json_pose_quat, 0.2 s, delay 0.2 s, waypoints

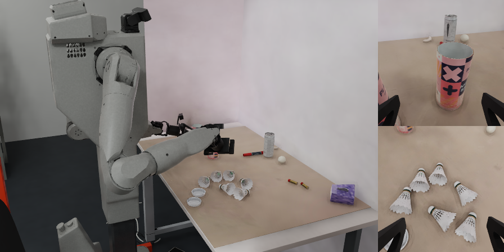R 430 -253 223, 54 50 -68, 76 -63 14, 89. L 488 210 139, 93 -32 -18, -32 -95 2, 89. Camera -334 -1689 941, 36 87 -34, 92 -39 0
{"right": {"position": [0.430, -0.253, 0.223], "rotation": [0.110, -0.816, -0.416, -0.387], "gripper": 0.089}, "left": {"position": [0.488, 0.210, 0.139], "rotation": [0.113, 0.758, -0.116, 0.632], "gripper": 0.089}}

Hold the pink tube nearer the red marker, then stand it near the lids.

{"right": {"position": [0.429, -0.259, 0.229], "rotation": [0.138, -0.770, -0.552, -0.289]}, "left": {"position": [0.503, 0.199, 0.117], "rotation": [0.148, 0.732, -0.155, 0.647]}}
